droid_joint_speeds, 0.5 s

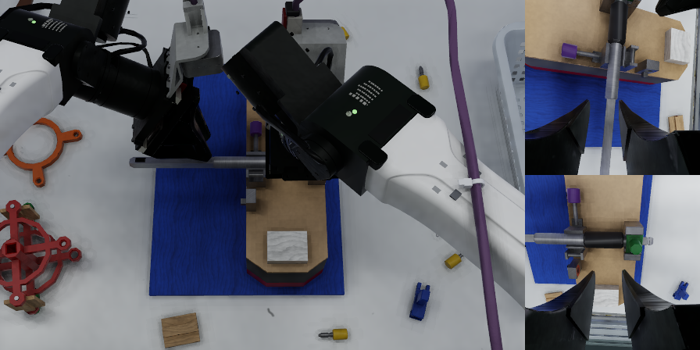R joints 46 103 97 -61 17 40, 300 -36 172, 48 7 -88, 6 -100 -4, 28. L joints -17 108 85 -49 54 48, 334 73 138, -7 -83 -55, -95 -11 29, 29. Camera 4 4 860, 37 0 -93, 2 -100 1

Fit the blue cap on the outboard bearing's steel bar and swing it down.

[-0.09, -0.25, -0.19, -0.17, -0.11, 0.08, 0.67, 0.15, -0.27, -0.26, 0.32, 0.07, -0.23, 0.65]
